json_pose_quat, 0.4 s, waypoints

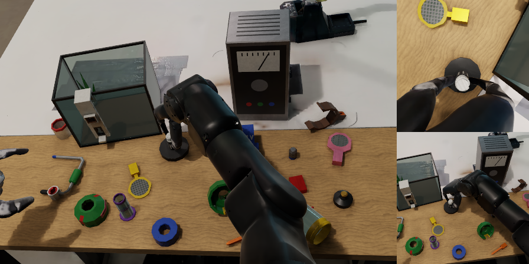R 521 73 31, -16 20 -97, 76 65 1, 18, tips -19 77 180, -21 124 188, -26 87 129, -44 91 126, -64 96 121. L 317 253 171, 45 -84 -30, 89 39 25, 79, tips 8 78 158, 8 178 161, 19 114 109, 36 109 105, 54 114 103. Camera 12 -189 710, 60 23 -76, 19 -97 -14
{"right": {"position": [0.521, 0.073, 0.031], "rotation": [0.115, -0.416, -0.900, -0.057], "gripper": 0.018, "thumb": [-0.019, 0.077, 0.180], "index": [-0.021, 0.124, 0.188], "middle": [-0.026, 0.087, 0.129], "ring": [-0.044, 0.091, 0.126], "little": [-0.064, 0.096, 0.121]}, "left": {"position": [0.317, 0.253, 0.171], "rotation": [0.544, 0.502, 0.631, -0.233], "gripper": 0.079, "thumb": [0.008, 0.078, 0.158], "index": [0.008, 0.178, 0.161], "middle": [0.019, 0.114, 0.109], "ring": [0.036, 0.109, 0.105], "little": [0.054, 0.114, 0.103]}}

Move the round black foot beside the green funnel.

{"right": {"position": [0.513, 0.069, 0.054], "rotation": [0.114, -0.419, -0.899, -0.059], "gripper": 0.000}}
